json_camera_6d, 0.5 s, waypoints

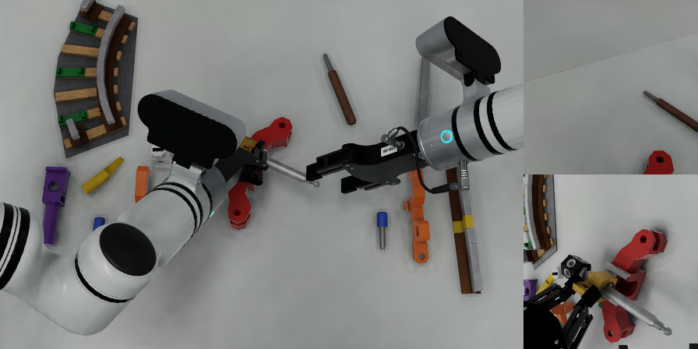R 87 4 718, -64 25 72, 76 26 59, 53. L -18 -37 749, 32 -35 88, 90 41 -16, 23. Camera 790, 0 -35 -93
{"right": {"position": [0.087, 0.004, 0.718], "rotation": [0.040, -0.934, 0.356, 0.764, 0.258, 0.592], "gripper": 0.053}, "left": {"position": [-0.018, -0.037, 0.749], "rotation": [0.311, -0.841, -0.442, 0.897, 0.414, -0.157], "gripper": 0.023}}

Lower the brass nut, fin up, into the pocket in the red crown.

{"right": {"position": [0.087, 0.004, 0.718], "rotation": [0.040, -0.934, 0.355, 0.764, 0.258, 0.591], "gripper": 0.054}, "left": {"position": [-0.019, -0.034, 0.759], "rotation": [0.306, -0.847, -0.434, 0.900, 0.406, -0.158], "gripper": 0.000}}
